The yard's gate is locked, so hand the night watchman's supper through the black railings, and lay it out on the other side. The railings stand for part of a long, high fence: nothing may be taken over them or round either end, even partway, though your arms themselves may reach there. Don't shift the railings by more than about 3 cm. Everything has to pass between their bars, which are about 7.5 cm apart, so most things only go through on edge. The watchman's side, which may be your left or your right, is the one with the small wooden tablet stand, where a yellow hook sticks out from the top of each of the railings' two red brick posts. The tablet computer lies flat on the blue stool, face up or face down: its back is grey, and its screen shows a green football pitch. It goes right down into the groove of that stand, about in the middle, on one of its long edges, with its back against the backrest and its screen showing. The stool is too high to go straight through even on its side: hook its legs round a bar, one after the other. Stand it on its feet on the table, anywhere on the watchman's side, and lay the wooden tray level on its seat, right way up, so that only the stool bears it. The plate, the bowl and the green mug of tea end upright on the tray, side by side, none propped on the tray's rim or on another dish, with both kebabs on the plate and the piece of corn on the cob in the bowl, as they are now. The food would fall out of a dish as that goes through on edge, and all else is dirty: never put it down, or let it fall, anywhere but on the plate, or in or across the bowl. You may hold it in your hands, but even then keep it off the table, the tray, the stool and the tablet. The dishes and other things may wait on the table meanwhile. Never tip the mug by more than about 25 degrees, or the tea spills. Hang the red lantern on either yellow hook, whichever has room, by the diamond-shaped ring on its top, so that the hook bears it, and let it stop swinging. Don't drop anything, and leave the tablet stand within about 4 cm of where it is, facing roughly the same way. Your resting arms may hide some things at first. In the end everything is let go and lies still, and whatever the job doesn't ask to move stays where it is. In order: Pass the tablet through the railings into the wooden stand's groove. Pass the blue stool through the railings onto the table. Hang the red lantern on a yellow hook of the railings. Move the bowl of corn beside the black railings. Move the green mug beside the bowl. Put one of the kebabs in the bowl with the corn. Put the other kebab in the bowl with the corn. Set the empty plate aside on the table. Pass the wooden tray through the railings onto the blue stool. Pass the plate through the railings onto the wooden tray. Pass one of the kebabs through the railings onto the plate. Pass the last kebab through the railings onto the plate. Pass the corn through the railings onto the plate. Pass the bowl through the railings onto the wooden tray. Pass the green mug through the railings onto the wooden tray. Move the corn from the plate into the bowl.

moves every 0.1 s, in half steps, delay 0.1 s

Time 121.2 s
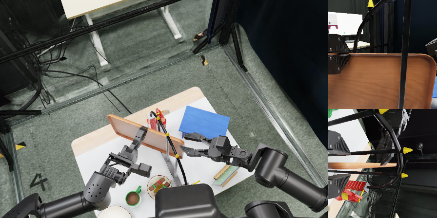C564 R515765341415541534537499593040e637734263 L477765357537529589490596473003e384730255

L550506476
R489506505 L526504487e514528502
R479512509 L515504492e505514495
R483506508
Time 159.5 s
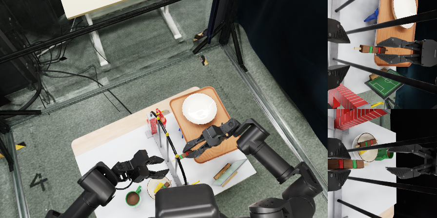C564 R522798337426557465457499590021e618749287 L496791321569566528544492411043e401758242

R543498556500518500490 L487560448490486487500
R528496564498526500490 L485560448491486491500
R521498567498528500490 L480558451495484495500
R515500567498530500490 L476550452498484500500
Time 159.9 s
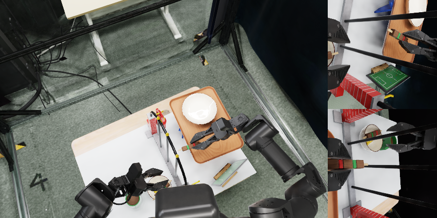C564 R529797349422557475469500595021e619748287 L495801311573561531550482415043e400755223

R515500569498532500490 L476544452499486504500
R516500565498530500490 L473536456501486508500
R518500565500530500490 L475528456501486510500
R516498563500528502490 L475518460503486510500
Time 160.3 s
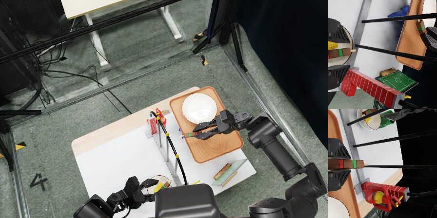C564 R532797363418557493491500600021e620747287 L490809302568563539560485421043e401748210

R515500558498526502490 L477512463504488513500
R515500556498526500490 L478506467504488515500
R513496554500524500490 L482500471502488514500
R512496548502520500490e486512502 L485500478502490512500
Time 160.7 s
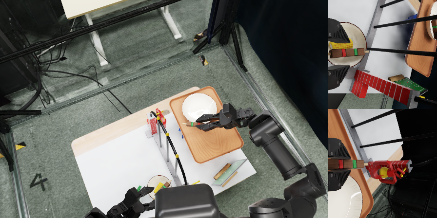C564 R536797375418557508510500599021e619748287 L486811296558567546567493427043e401741201

R510498546500518500490e483514504 L488500482504490513500
R509504539500516500490 L495504493503492510500
R509504536500514500490 L504506497
R505502521500508500490 L501502506e497506510
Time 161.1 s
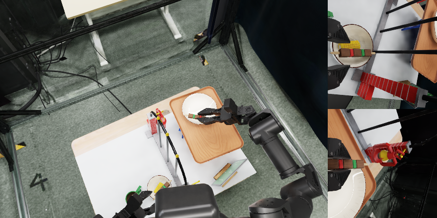C564 R538796384420557518522500597021e617750288 L484812292550570550572499430043e402738197

R504504519500506500490 L499502506
R504506519500506500490 L497502504
R504508517498506500490 L497502504
R502510512498506500490 L495500505
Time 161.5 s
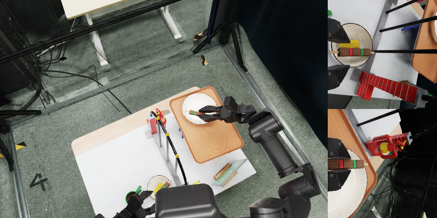C564 R539797388421557522527499596021e615750289 L485812293550570550572499431043e401738198

R501512510 L496500503
R499512508500504500490 L496500503
R499512506 L496502503
R498516502 L496502503
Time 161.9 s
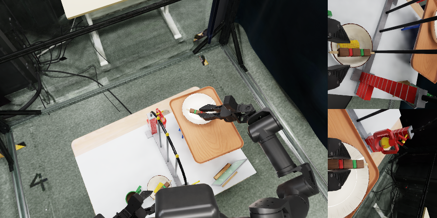C564 R540798390422558525530499595021e614751289 L485812293550570551572499431043e401738198

R498514500 L496500503
R496508497 L496500503
L496502503
hold
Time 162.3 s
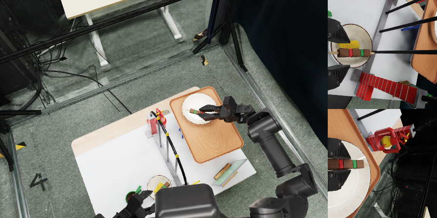C564 R540800391422558525530500595021e614751289 L485812293550570551572499431043e401739198

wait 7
R502510498500502500490 L507510509
R502520498 L516522516
R502528498498502498490 L523530523
R500528500 L525532525
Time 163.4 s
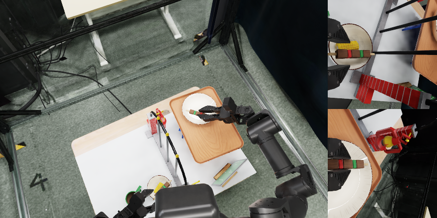C564 R540802390422558525531499595021e613752289 L486815295549571551572500430043e402743200

R500516500498502500524 L523528523
R502504500498502500524 L520524519
R502500500500500500522 L516516514
R502498500500500500510 L513512510
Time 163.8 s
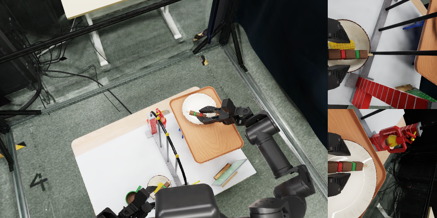C564 R540805390423559525531500595038e613753289 L490821299549571551572500431043e406750204

R517488496 L509506505500498500460
R531478492 L504502501500498500460
R550466488500500498493 L504498499500500498466
R557462483500500498492 L502498500500500498480
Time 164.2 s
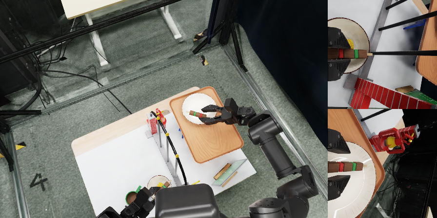C564 R543802389423558525531501595043e615751288 L491822301549571551572500431021e407752205

R529466465500492500494 L500500498500500500480
R499476447500482500500 L503500496500500500480
R472486438500476500500 L502484498
R465492441500478500500 L502466498
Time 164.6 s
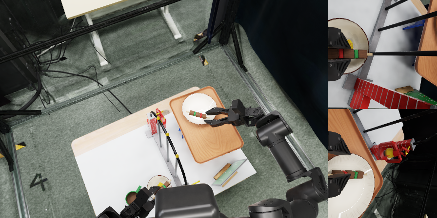C564 R546796381421558518523500597037e621748284 L491821301549571552573500431021e407752205

R457496440498478500500 L490452517501508496490
R457496440498476500500 L478450529499516494490
R459494442500476500500 L465462550501522496490
R459494444502476500500 L466472558503524496490
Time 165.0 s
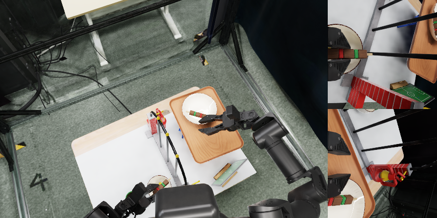C564 R537795369418558504506501600037e622747284 L489814303555570546566496425021e403750209

R459494442500476500500 L470480559503524496490
R459492442500476500500 L477480555502526498490
R461490444502476500500 L480464548504524503490
R461490442502476502500 L480448542503522506490
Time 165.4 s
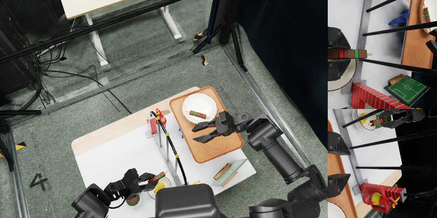C564 R529794357419558490489501599037e621747284 L484809313564568535551495414021e396750222

R463490445500478502500 L486444530503516506490
R466488449500478500500 L488446527505510507490
R470488456502480500500 L500464516504506503490
R471490460502482500500 L506480513
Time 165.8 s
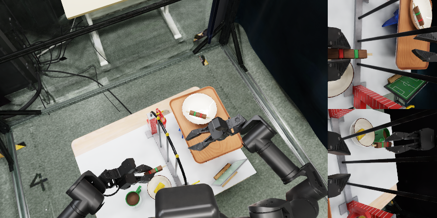C564 R523792346421557478474501596037e620748285 L481800319564571530543499410021e392748231

R475492460502486500500 L508494503
R476492467502488500500 L506496499
R486496480500492500500 L504498497
R488496484500494500500 L504498497
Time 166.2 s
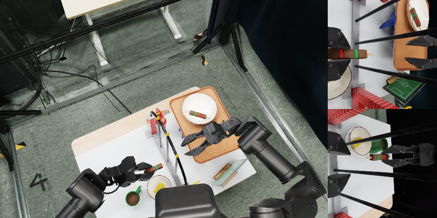C564 R518790339423557471464500593037e619748286 L481798320564571530542500409021e392748233

R488496484500494500500 L504498499
R488498482500494500500 L504498499
R490500487500494500500 L504498497
R489500489 L504498497
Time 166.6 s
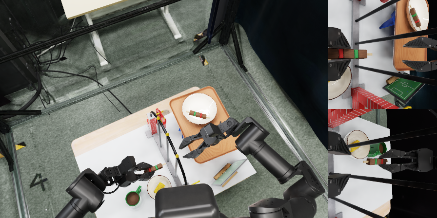C564 R516790336425557468460500592037e618749286 L481798320564571530542500409021e392748233

R489498491500496500500 L504498497
R489500491 L504498497
R489502491500496500500 L504498497
R493502495 L504498499
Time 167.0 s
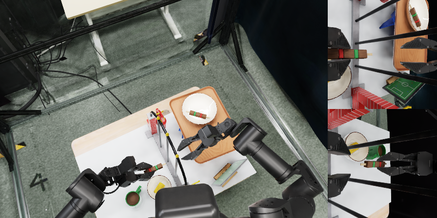C564 R514790334426557466458500591037e618749287 L481798320564571530542500409021e392748233

hold
hold
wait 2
R490508497 L515500506500500502490
R481516491 L529502512
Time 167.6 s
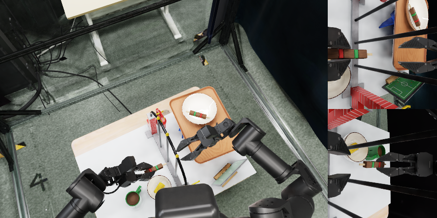C564 R513791334426557465457500590037e617750287 L482798320564571529542499409021e393749234

R476518487 L542498518
R478520487 L544498520
R479518487 L544498522
R483514490 L536498521
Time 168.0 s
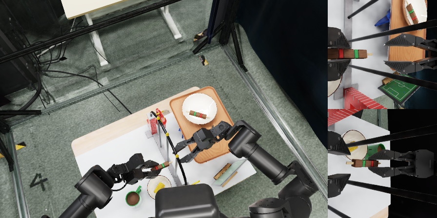C564 R509794332426557465457499590037e615752287 L489799323564571529542499409021e397755240

R491508495 L522498513
R492508497 L517500510
R492508497 L517502510
R495508495 L517500510
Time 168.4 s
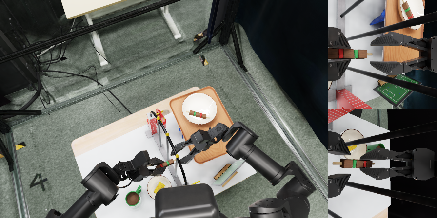C564 R507795331426557465457499590037e614753287 L494798325564571529542499409021e400758245

R498504498 L513500510
L513500510
L513500508
L511500508
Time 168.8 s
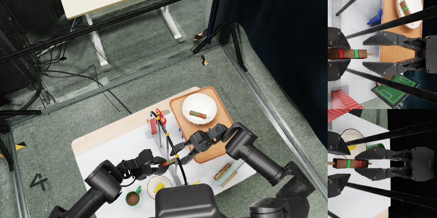C564 R506796330426557465457500590037e613753287 L497798327564571529542499409021e403760248

L511502509
R498502500500500500463 L507502507
R498502500500500500463
R500500500500500500472
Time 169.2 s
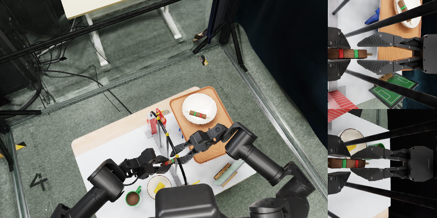C564 R506796330426557465457500590024e613753287 L499798328564571529542500409021e404762250

R500500500500500500481
R500500500500500500481
R500500500500500500481
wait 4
L500498500500500500524
L498498500500500500524
L498498500500500500521
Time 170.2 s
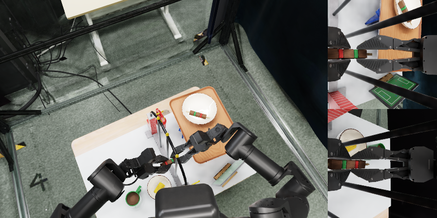C564 R506796330426557465457500590020e613754287 L499798328564571529542500409029e404762250

L498498500502500502509
R517498508 L487486494
R534498517 L475476491
R555500527 L459464487
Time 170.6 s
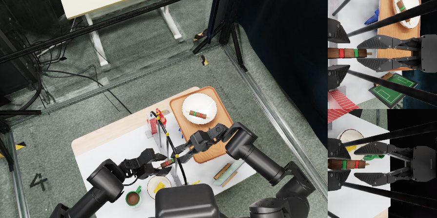C564 R507796331426557464456500590020e614753287 L498796327564571530542500409043e403761249

R565502531 L456458482
R568502533 L466472485504510503500
R568502533 L479488487505518507500
R568502533 L485508488507526511500
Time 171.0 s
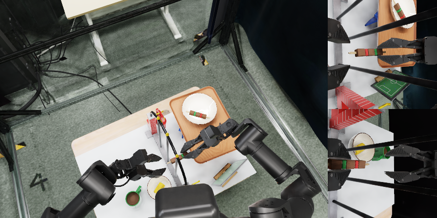C564 R519796336426557464456500590020e617750287 L492790324565571527537502407043e398755247

R568500535500504500490 L492512487511534511500
R554496549502512500490 L492522485511536511500
R540494562500518500490 L494526485509536511500
R527492568500522500490 L494528485509536511500
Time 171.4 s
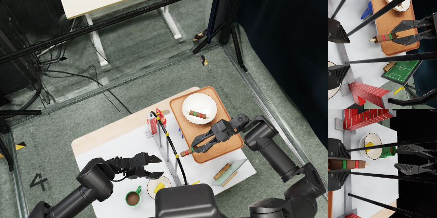C564 R530796344424557468461500592020e619748287 L492792321565574517514511402043e392748251

R523492574500524500490 L494528487511536511500
R519492571500524502490 L492530487510534513500
R519492571500524502490 L492530487508534513500
R519492571500524502490 L494528487509536511500
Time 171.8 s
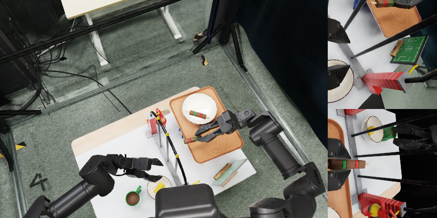C564 R535795358420556481477500597020e618747289 L491797318562578506487519403043e391746255

R517492571500524502490 L497528490511536509500
R519492571500522500490 L495528489511534511500
R519492571502522500490 L496528487511534511500
R519492573502524500490 L497526490511536511500
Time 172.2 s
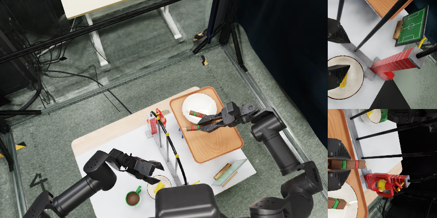C564 R539795372417556494493500600020e616747291 L491802315556582497460524411043e393747260

R519494571500522500490 L495526489511536511500
R519494569500520500490 L495524491511534509500
R519494569502520500490 L495524491511534509500
R518494563502520500490 L495522491511536511500
